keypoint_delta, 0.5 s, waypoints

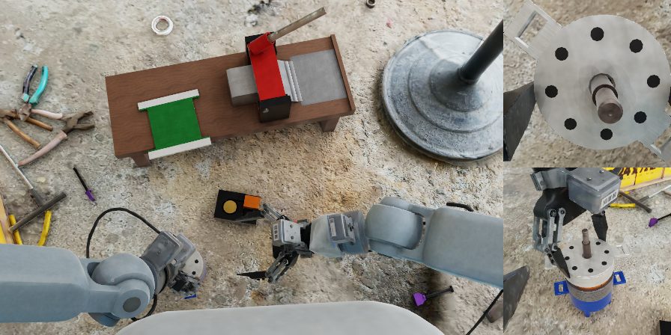R -30 948 133, -91 42 -5, -5 0 100, 101. L -148 1070 112, 17 96 20, 78 0 -63, 86. Camera 1197, 0 96 29, 100 0 0

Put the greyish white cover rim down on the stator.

R500500500501500496500500505 L500509500468501525532501474
